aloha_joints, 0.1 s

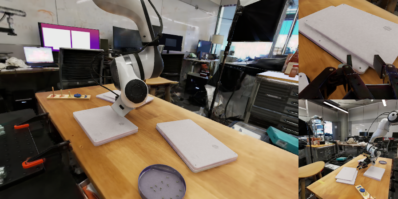R joints -19 37 5 -126 101 123 17, 569 47 46, 51 74 -44, 83 -56 1, 37. Camera 107 -541 333, 67 66 -34, 72 -69 8
[-0.331, 0.644, 0.090, -2.205, 1.757, 2.149, 0.294, 0.45]

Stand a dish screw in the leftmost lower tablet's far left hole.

[-0.329, 0.645, 0.087, -2.203, 1.753, 2.147, 0.307, 0.45]
